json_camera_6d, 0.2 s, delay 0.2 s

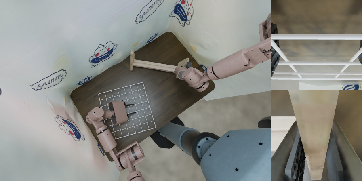R 324 -150 840, 10 -40 91, 98 17 -4, 13. L -23 135 916, 69 -5 72, -26 -95 17, 52. Camera 961, 0 -18 -98
{"right": {"position": [0.324, -0.150, 0.840], "rotation": [0.140, -0.900, -0.412, 0.985, 0.170, -0.035], "gripper": 0.013}, "left": {"position": [-0.023, 0.135, 0.916], "rotation": [-0.680, 0.304, 0.667, -0.257, -0.951, 0.171], "gripper": 0.052}}

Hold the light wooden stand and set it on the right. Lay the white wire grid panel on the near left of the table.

{"right": {"position": [0.324, -0.148, 0.853], "rotation": [0.139, -0.899, -0.415, 0.985, 0.170, -0.039], "gripper": 0.000}, "left": {"position": [-0.024, 0.137, 0.921], "rotation": [-0.683, 0.306, 0.663, -0.257, -0.951, 0.173], "gripper": 0.011}}
